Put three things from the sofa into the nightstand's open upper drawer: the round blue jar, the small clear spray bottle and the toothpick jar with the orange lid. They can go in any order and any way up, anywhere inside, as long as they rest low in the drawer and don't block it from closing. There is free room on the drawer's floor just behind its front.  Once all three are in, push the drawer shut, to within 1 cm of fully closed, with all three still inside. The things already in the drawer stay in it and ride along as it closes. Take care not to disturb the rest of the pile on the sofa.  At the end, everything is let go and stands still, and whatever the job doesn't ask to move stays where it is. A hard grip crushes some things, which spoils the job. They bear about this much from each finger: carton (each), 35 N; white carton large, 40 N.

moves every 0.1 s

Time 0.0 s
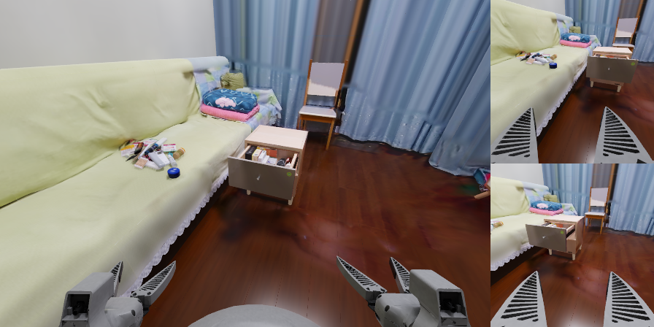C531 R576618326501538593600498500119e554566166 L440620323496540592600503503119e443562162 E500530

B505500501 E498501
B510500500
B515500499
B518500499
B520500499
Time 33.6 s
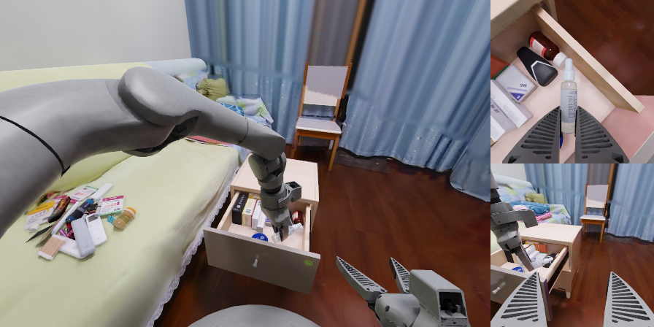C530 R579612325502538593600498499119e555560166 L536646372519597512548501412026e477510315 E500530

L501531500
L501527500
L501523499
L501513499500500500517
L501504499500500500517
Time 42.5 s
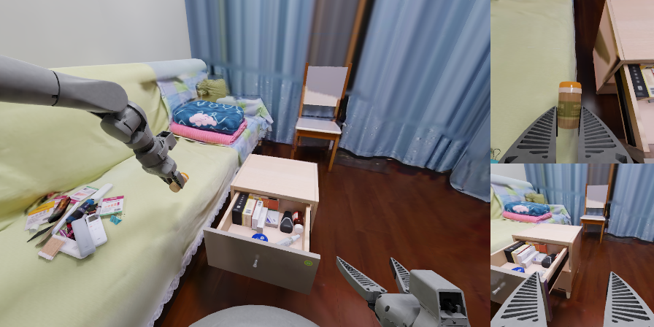C530 R579611325502538593600498499119e555560166 L442611404507589545595507470040e415490299 E500530

L598507490497502498500e539497523
L594512478495502498500e539499521
L585515469493502500500e537501519
L575516464493502501500e535503516
L563517461493501501500e531504513
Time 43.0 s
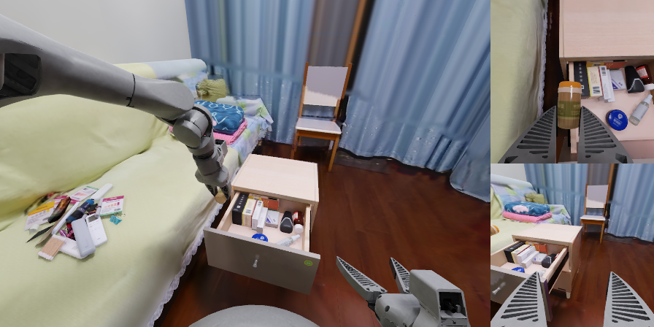C530 R579611325502538593600498499119e555560166 L482615393509593537595503468040e432489307 E500530

L550515463493501501500e525504510
L536512471495501501500e519503507
L521508482497500500500e512502504
L509503492e505501502
L503500499
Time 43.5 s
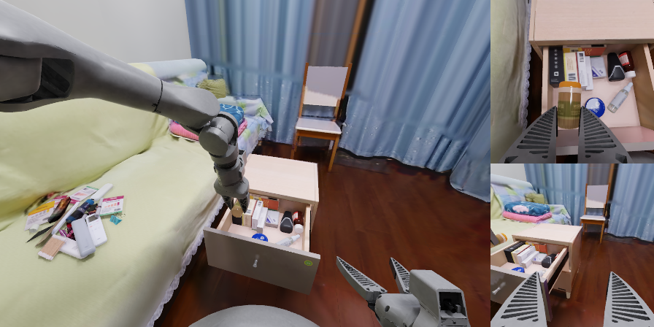C530 R579611325502538593600498499119e555560166 L498620380509595529594501467040e440490310 E500530

hold
hold
hold
R489505503500499500481 L501511500
R479510506499498500481 L501521501
R472513508498498500460 L500531500
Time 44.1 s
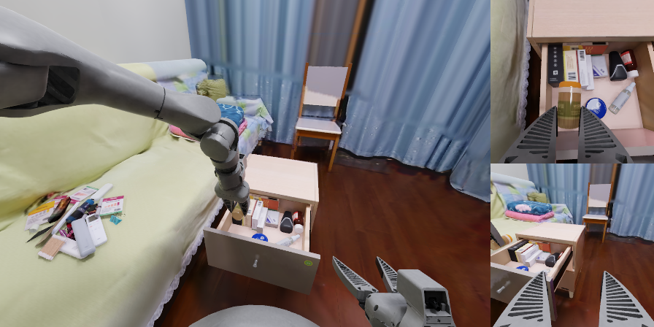C530 R573614327500538592600499500090e556562167 L498625381509595529595501468040e440493312 E500530

R470515509498498500467 L500535499
R470515509499498500485 L500535499
R470515509499498500467 L501535499
R469516509498498500465 L501535500
R469516510498498500484 L500535499
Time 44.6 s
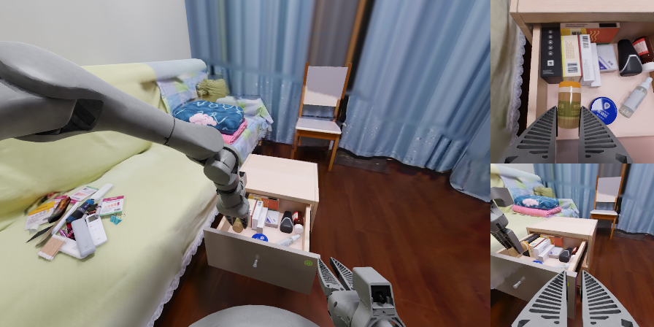C530 R557622331497541591600499504026e556568170 L498641381509595529595501468040e443502316 E500530

R482509507 L500522499
R482510507500499500479 L501517499
R474516508499498500479 L501517501
R470518509499498500494 L500521500
R483511506500499500505 L500514500
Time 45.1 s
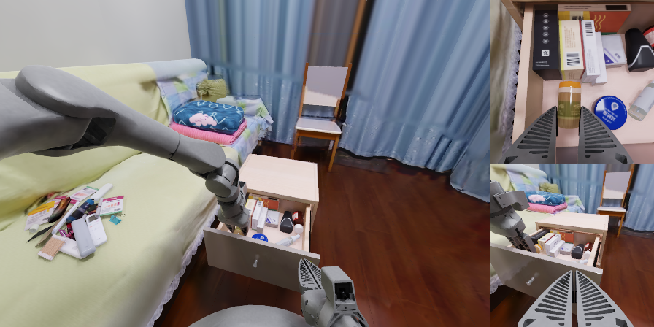C530 R545628334494543590600500507004e554574174 L498650380509595529595501468040e445508318 E500530

R484513506500500500496 L500511500
R478518508 L500512501
R474519509 L500514500
R479515509 L500509500500501500516
R481514508 L500504500500501500516
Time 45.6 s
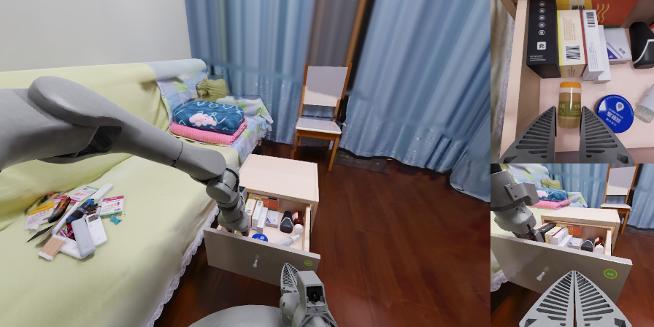C530 R534637337494543590600500507000e551578179 L498655381509595529595501467049e446511318 E500530

R489507505 L500491500500500500511
R497501503 L500482500
L500470501
L500464501
L500464501
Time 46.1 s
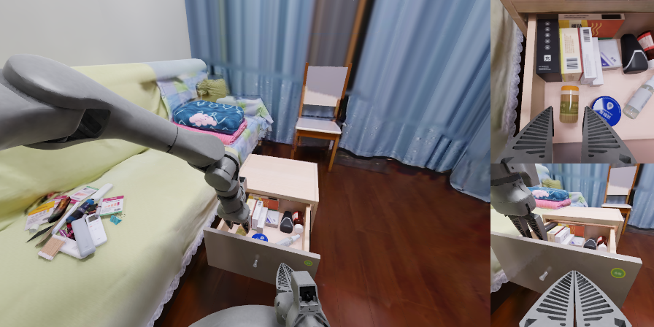C530 R532639338494543590600500507000e550580180 L498643381509595529595501468055e444504316 E500530

L499464501
L499464501
L500468501
L500475500
L500480500
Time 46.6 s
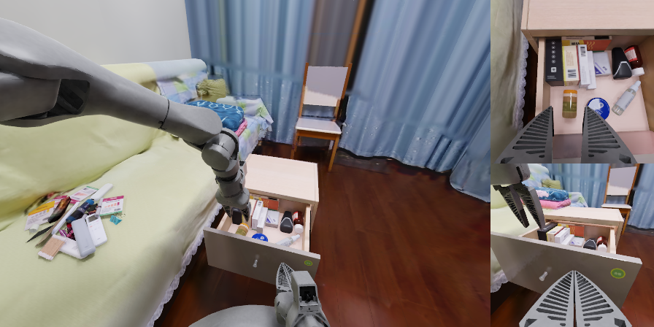C530 R532638338494543590600499506000e550580180 L498630381509595529595501468055e441495313 E500530

L500483500
L500485500
L500488499
L500491499
L500493499
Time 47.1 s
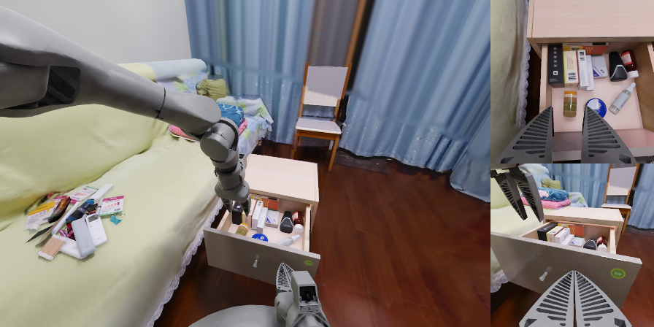C530 R532638339494543590600499506000e550580180 L498623381509595529595501468055e440492311 E500530

L501493499
L501493499e495502500
L500493499e494502500
L498497498
L499499499
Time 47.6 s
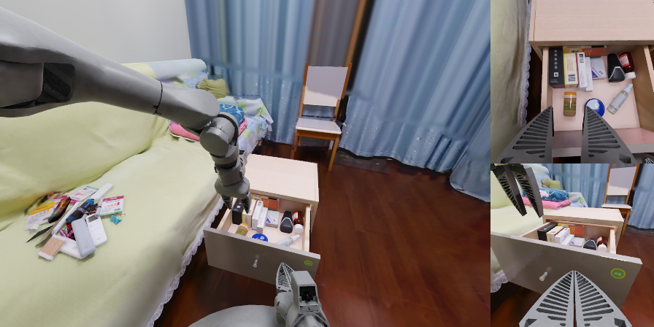C530 R532638339494543590600499506000e550580180 L498620381509595529595501468055e439491311 E500530

hold
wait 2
R502500509
R505500518
R507502524
R508502526
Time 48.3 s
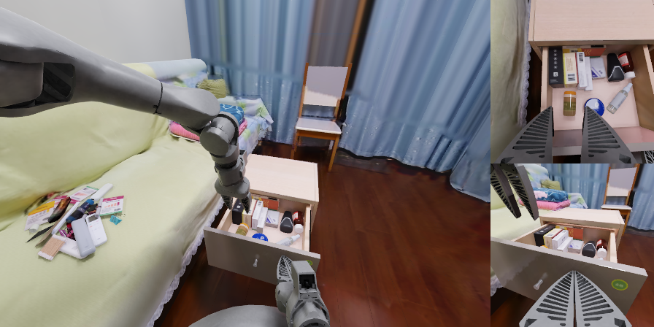C530 R534638344495542591600499506000e549584184 L498620381509595529594501467055e439491311 E500530

R509501530
R511501534
R511501534
R511501534
R511501535e505522535
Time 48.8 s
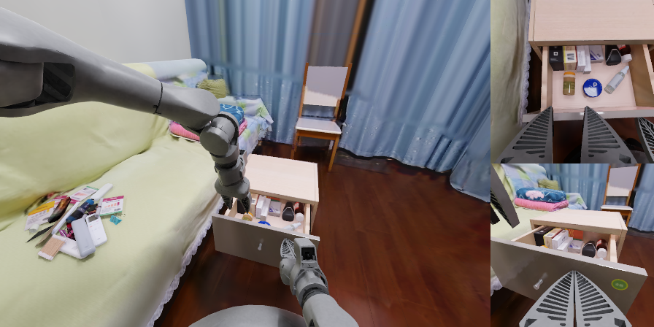C530 R539638362494542590600500506000e547595200 L498620381509595529594501467055e439491311 E500530

R511500536e507521537
R509500525
R509500525
R509502530
R511501535
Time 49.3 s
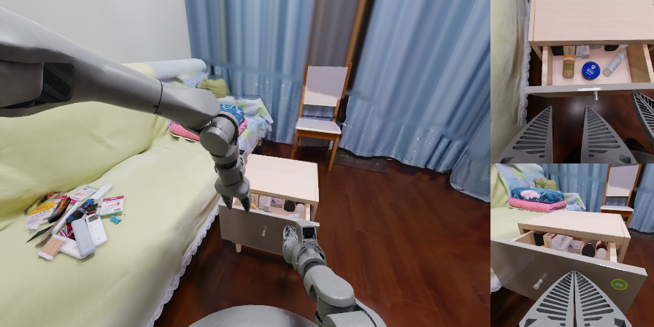C530 R544638377495542591600499506000e548602215 L498620381509595529594501467055e439491311 E500530

R507500524
R507500524
R509502530e509509533
R511502533e510508535
R510500524
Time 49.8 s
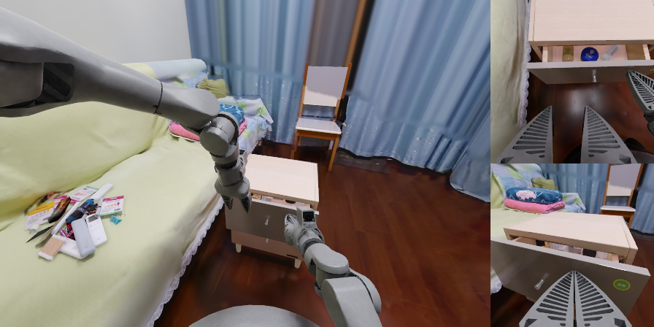C530 R547638391494542591600499506000e550606230 L498620381509595529594501467055e439491311 E500530

R509500519
R507501518
R506501516
R505501513
R504501510
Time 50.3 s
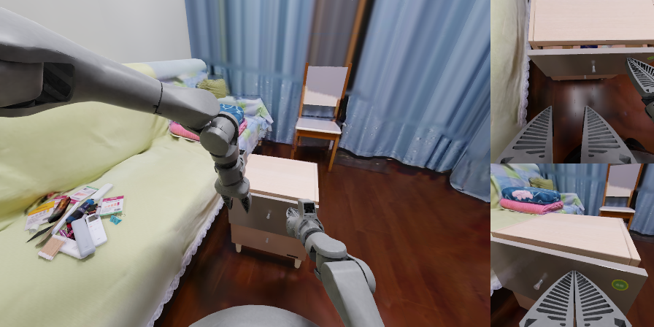C530 R550638399495542591600499506000e551606238 L498620381509595529594501467055e439491311 E500530

R504501508
R503501507
R503501506
R503501505
R503501505
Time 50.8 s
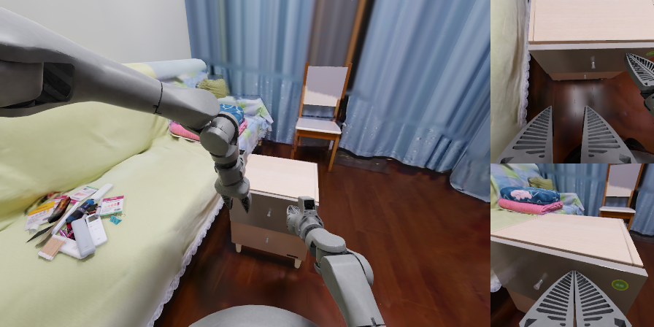C530 R551638402495542591600499506000e552606241 L498620381509595529594501467055e439491311 E500530

R503501506
R502501503
R501501501
R501502500
R501502500
R501502499
R501501499
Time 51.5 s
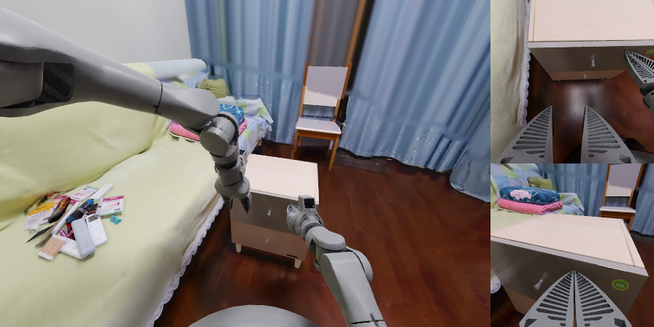C530 R551638404495542590600499506000e552606242 L498620381509595529594501467055e439491311 E500530

hold
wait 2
R500493492499499500517
R499485484499499500517
R497477475500500500540
R495473469500500500531
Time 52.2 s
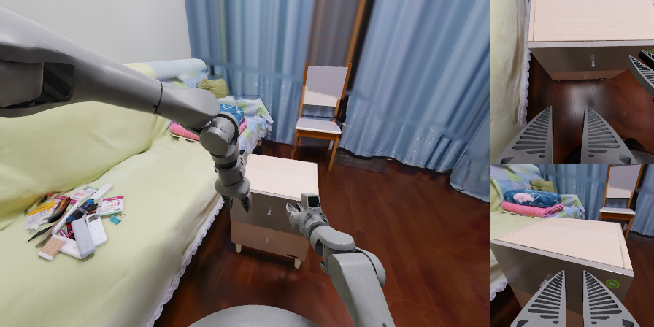C530 R551630397493542590600500507035e552606238 L498620381509595529594501467055e439491311 E500530

R496478473500500500530
R498484480500500499518
R498493489499500499508
R499499496
hold
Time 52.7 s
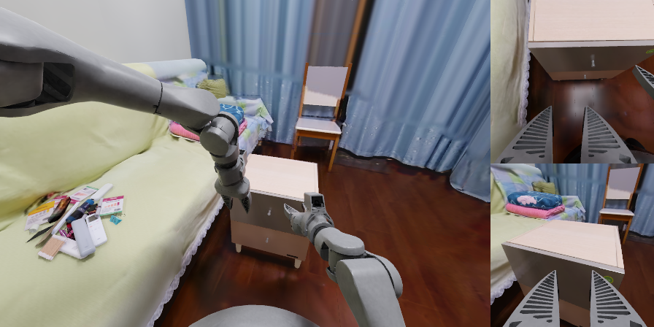C530 R550625390493543590600500508058e552606233 L498620381509595529594501467055e439491311 E500530

hold
hold
hold
hold
hold
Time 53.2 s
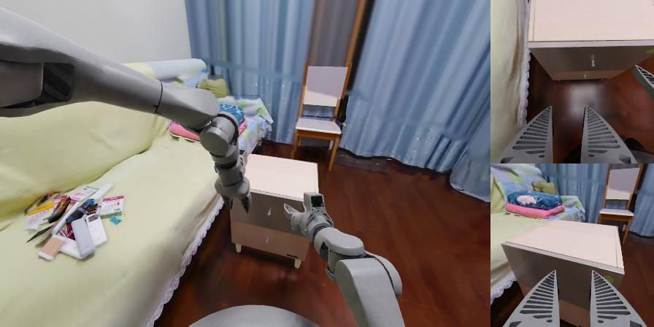C530 R550625390494543590600499507058e552606233 L498620381509595529594501467055e439491311 E500530

hold
hold
hold
hold
hold
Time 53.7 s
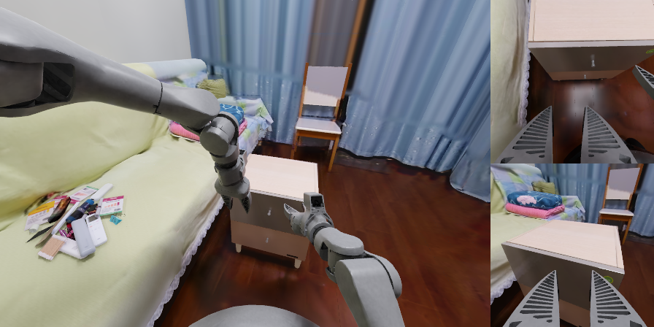C530 R550625390494543590600499507058e552606233 L498620381509595529595501467055e439491311 E500530

hold
hold
hold
hold
hold
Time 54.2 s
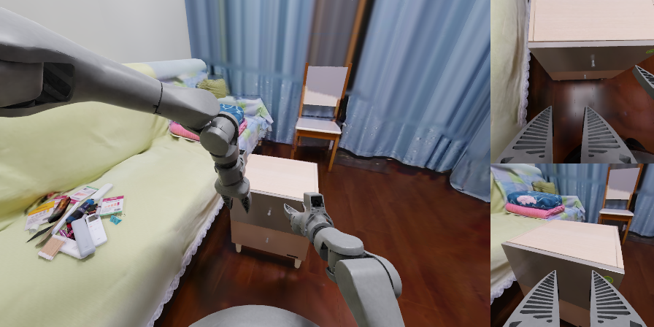C530 R550625390494543590600499507058e552606233 L498620381509595529595501467055e439491311 E500530

done
